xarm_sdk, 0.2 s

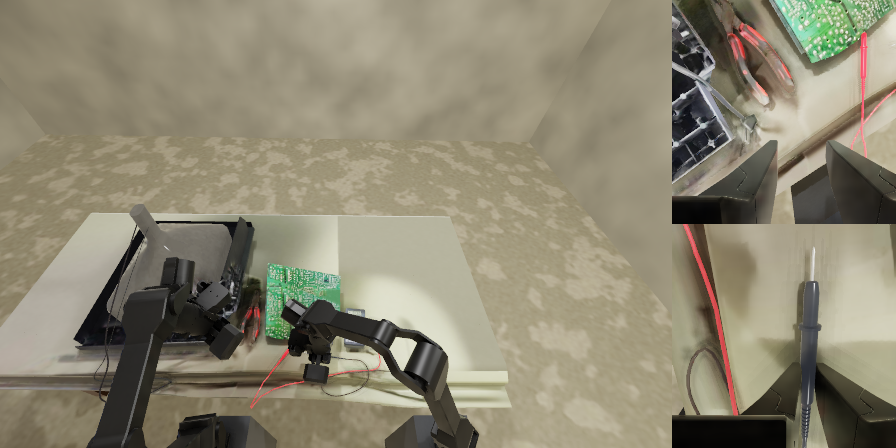R 215 29 12, -1 -2 -100, 99 -15 -1, 5. L 215 267 205, 26 -19 -95, -56 -83 1, 24. Camera -68 11 884, 67 -2 -74, -1 -100 2
right.set_servo_cartesian([215.4, 29.1, 12.2, -179.6, 1.2, 81.5])
right.set_gripper_position(52)
left.set_servo_cartesian([214.5, 267.5, 204.6, 179.3, -18.6, -34.1])
left.set_gripper_position(240)

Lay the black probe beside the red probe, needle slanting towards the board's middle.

right.set_servo_cartesian([215.3, 29.2, 14.6, -179.6, 1.2, 80.3])
right.set_gripper_position(0)
left.set_servo_cartesian([214.6, 267.5, 204.9, 179.3, -18.7, -34.2])
left.set_gripper_position(241)
